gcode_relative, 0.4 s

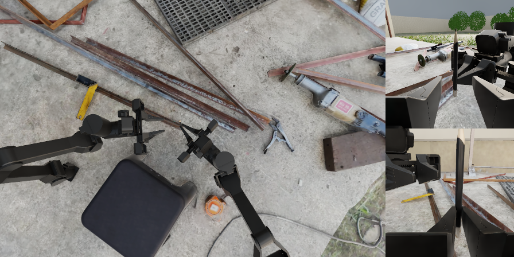R 379 78 188, 30 95 0, 95 -30 1, 5. L 349 145 220, 52 -85 -1, -86 -52 0, 35. Camera 299 7 768, 16 7 -99, 43 -90 1

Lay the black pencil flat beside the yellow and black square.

T1 G91 G1 X0.0 Y0.0 Z0.0 A0.0 B0.0 C0.0 S0.0
T2 G91 G1 X0.5 Y-1.0 Z-0.3 A-0.3 B0.2 C0.1 S35.3
